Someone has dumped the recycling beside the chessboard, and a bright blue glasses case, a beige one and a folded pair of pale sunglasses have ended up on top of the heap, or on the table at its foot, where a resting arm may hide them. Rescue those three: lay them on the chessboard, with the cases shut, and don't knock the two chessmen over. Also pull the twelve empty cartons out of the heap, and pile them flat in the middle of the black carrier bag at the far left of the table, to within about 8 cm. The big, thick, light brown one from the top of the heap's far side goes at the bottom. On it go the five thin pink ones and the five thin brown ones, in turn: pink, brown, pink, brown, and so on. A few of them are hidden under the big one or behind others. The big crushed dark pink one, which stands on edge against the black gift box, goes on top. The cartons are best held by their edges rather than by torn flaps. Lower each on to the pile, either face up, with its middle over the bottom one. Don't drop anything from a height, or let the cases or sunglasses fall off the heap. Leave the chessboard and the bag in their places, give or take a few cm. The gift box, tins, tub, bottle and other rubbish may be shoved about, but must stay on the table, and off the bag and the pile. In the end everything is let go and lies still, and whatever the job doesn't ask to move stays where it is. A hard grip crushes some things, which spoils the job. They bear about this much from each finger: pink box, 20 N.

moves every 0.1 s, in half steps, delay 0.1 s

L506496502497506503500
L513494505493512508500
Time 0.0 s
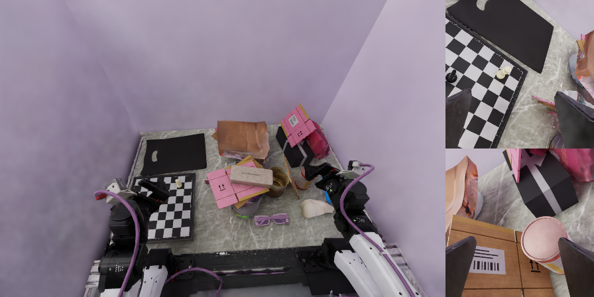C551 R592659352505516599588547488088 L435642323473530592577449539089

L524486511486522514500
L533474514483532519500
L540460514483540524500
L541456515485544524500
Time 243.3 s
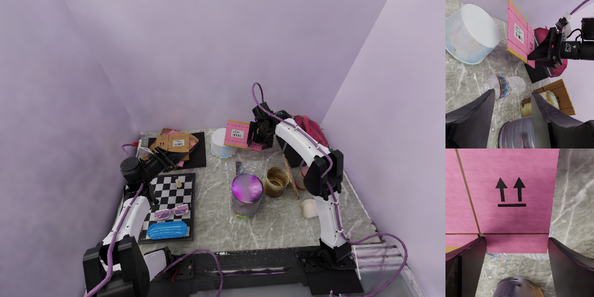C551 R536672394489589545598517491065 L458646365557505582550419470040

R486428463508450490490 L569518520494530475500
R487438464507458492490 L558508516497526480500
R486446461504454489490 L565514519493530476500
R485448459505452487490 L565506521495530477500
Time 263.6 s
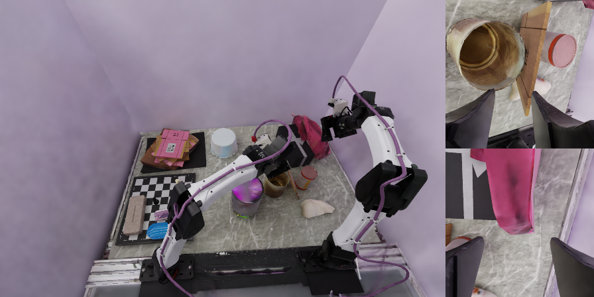C551 R617654390492581558597492524071 L556659349538577552584448515040

L514500473505512517500
L508496477505510515500
L510496478508510513500
L508500477505510515500
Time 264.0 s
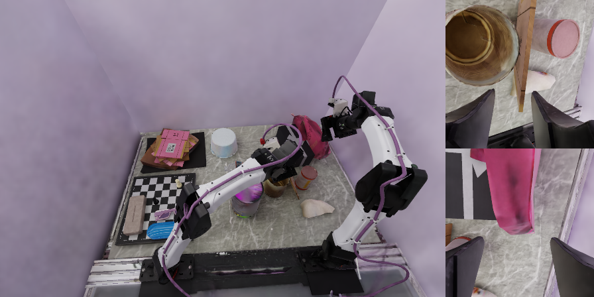C551 R617654390492581558597492524071 L560660347538577551586450510040

L507500473505510515500
L508498477504510512500
L505496480504508512500
L502496482504508512500
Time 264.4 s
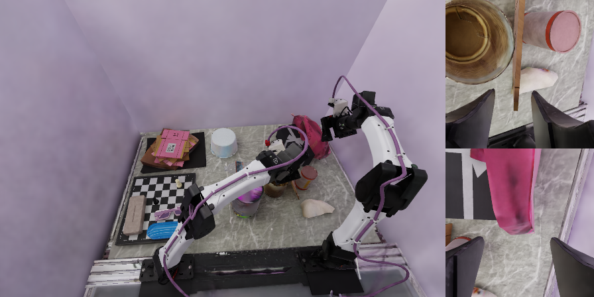C551 R617654390492581558597492524071 L563662344538578550588452507040

L502494482505506510500
L496494482505506510500
L493492485505504510500
L491490488505504510500
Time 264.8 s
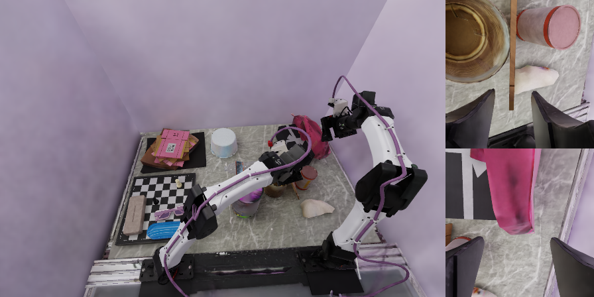C551 R617654390492581558597492524071 L564662343539578550588453505040

L491490490503502510500
L491490490504502508500
L491492490504502508500
L491496490502502505500
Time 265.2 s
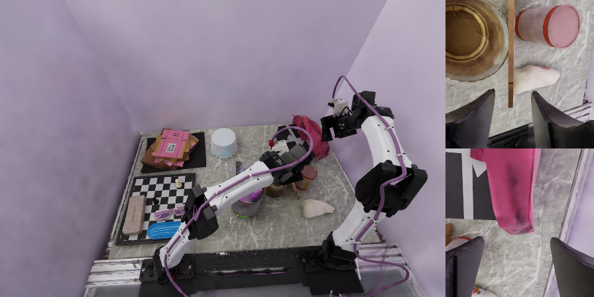C551 R617654390492581558597492524071 L564661343537578550589455504040

L493496495
L496494499
L497492501
L497492501
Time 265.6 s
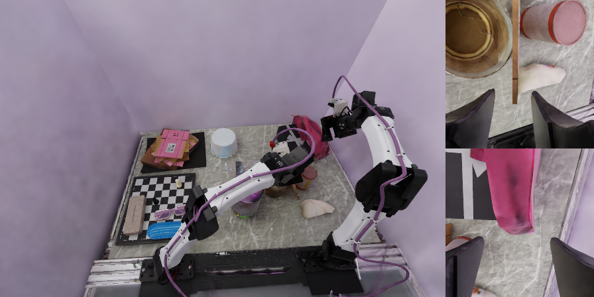C551 R617654390492581558597492524071 L563662342536579550590457503040

L497492501
L497492501
L500492500
L501494498
L501494498
L500494500
L500492500
L502490501
L503492499
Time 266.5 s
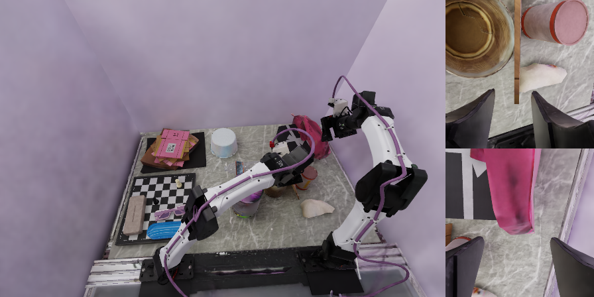C551 R617654390492581558597492524071 L563662342535579550590457503040

L504496499
hold
hold
hold
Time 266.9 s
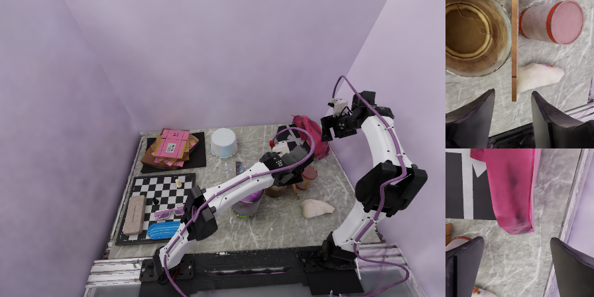C551 R617654390492581558597492524071 L563661342536578551590456503040

hold
L506514508499500502494
L512526515499500502494
L512526515
L517534517
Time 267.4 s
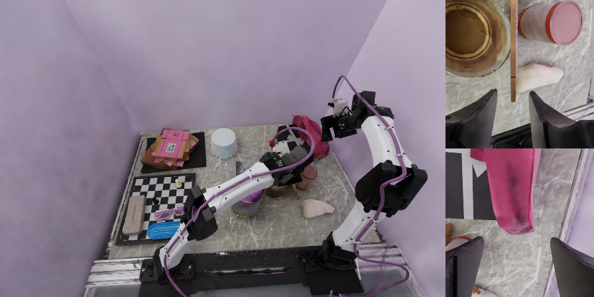C551 R617654390492581558597492524071 L563661342537578551590456503035

L520542522
L521550524
L518548521
L515544522
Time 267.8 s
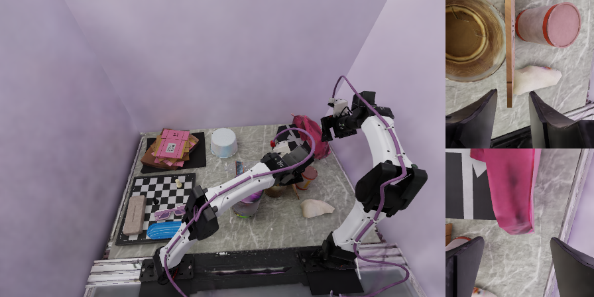C551 R617654390492581558597492524071 L565664343537578551590456502035

L515534524
L517532525
L516538527
L517542525
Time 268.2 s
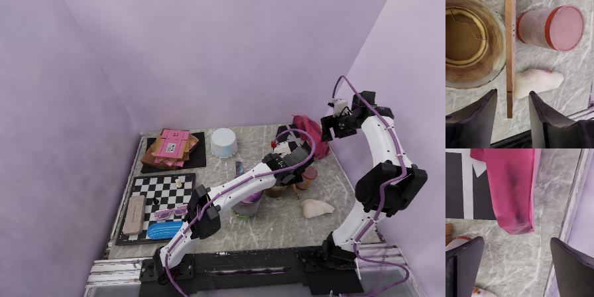C551 R617654390492581558597492524071 L566665344537577551590456502035

L514538522
L510532519
L509526516
L510522514
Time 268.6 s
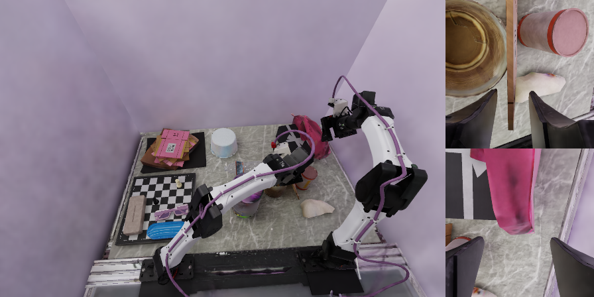C551 R617654390492581558597492524071 L566667345536578551590456503035

L510524514
L508524513
L507524511
L502518505
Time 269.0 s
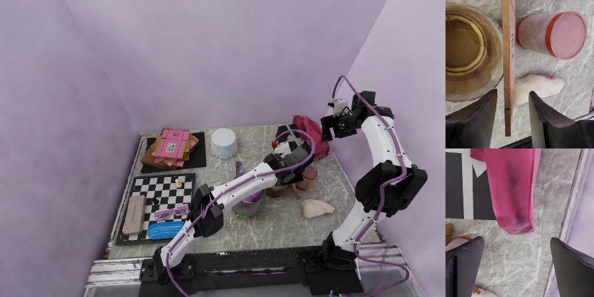C551 R617654390492581558597492524071 L567669347536578551590457503035

L504506501
L503496499
L501494496
L499498496
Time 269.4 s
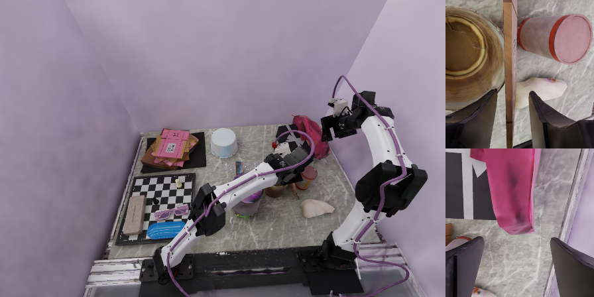C551 R617654390492581558597492524071 L568670347536578551590456502035

L497500497
L497500497
L497500497
L497500497
hold
L497500497
hold
L497500497500500500466
L497500497500500500466
L497500497500500500478
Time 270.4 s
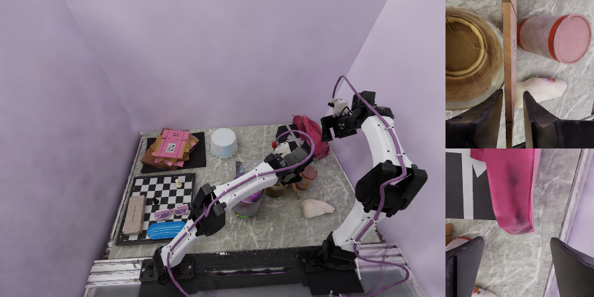C551 R617654390492581558597492524071 L568670347536578551590457502004

hold
hold
hold
hold
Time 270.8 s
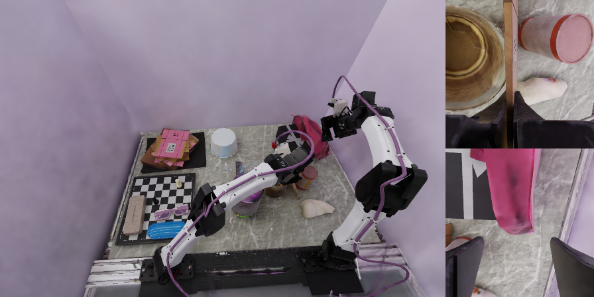C551 R617654390492581558597492524071 L568670347536578551590456502005

hold
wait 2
L493486495504498501496
L486472491506496500496
L474446484515492501496
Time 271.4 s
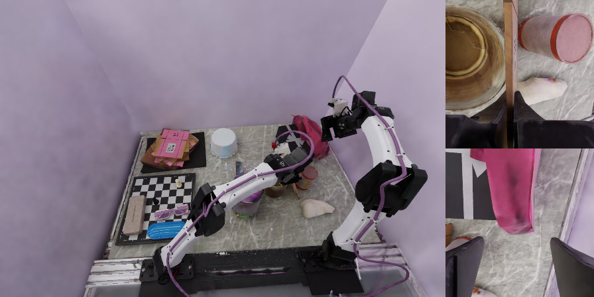C551 R617654390492581558597492524071 L567670347536578551590457502005

L464422483523488502496
L460396482530484498496
L457382483535482497496
L453382488537478496496
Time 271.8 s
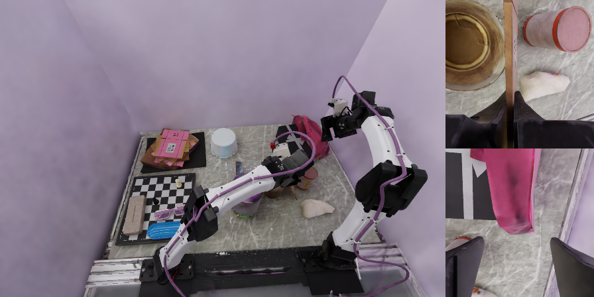C551 R617654390492581558597492524071 L562660342534574558591458500005

L450390491537476498496
L448400492534476499496
L448406492534474501496
L446406491534474501496
